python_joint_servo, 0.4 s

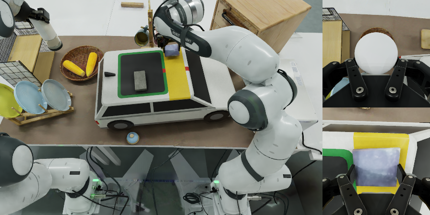R joints 0 20 32 -80 -10 98 25, 580 -74 262, 3 1 -100, 14 -99 -1, 71. L joints 0 -22 8 -111 -3 123 8, 557 472 450, 57 3 -82, 5 -100 0, 62. Camera -130 -46 979, 48 2 -88, 1 -100 -2
right.servo_j([-0.001, 0.342, 0.561, -1.399, -0.173, 1.714, 0.430])
right.gripper.move(0.071)
left.servo_j([0.005, -0.379, 0.132, -1.930, -0.061, 2.151, 0.139])
left.gripper.move(0.062)

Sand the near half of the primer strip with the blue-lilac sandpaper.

right.servo_j([0.013, 0.398, 0.549, -1.332, -0.198, 1.693, 0.460])
right.gripper.move(0.029)
left.gripper.move(0.022)
